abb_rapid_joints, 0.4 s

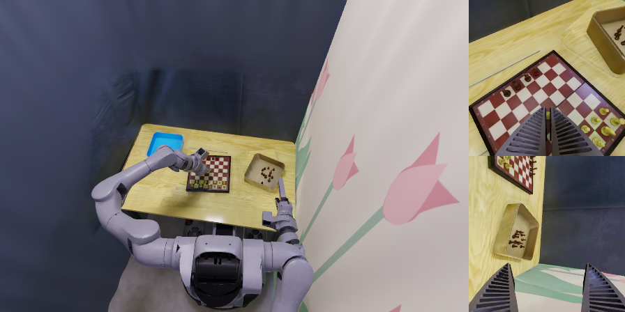R joints -152 16 14 -164 -81 21 25, 369 -254 213, 94 2 -34, 34 2 94, 119. L joints 25 57 68 -110 -91 60 20, 559 101 61, 39 -32 -86, -64 -76 0, 6. Camera -187 -29 1333, 55 -1 -83, 2 -100 3
T_ROB_R: MoveAbsJ [-152.1,16.4,14.4,-163.8,-81.3,21.4,25.1], vmax, fine, tool0;
T_ROB_R: g_MoveTo 118.8;
T_ROB_L: MoveAbsJ [25.3,57.0,68.1,-110.4,-90.8,59.5,20.5], vmax, fine, tool0;
T_ROB_L: g_MoveTo 6.1;

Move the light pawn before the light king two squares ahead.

T_ROB_L: MoveAbsJ [25.1,57.2,67.9,-110.7,-91.1,59.9,20.6], vmax, fine, tool0;
T_ROB_L: g_MoveTo 0.8;
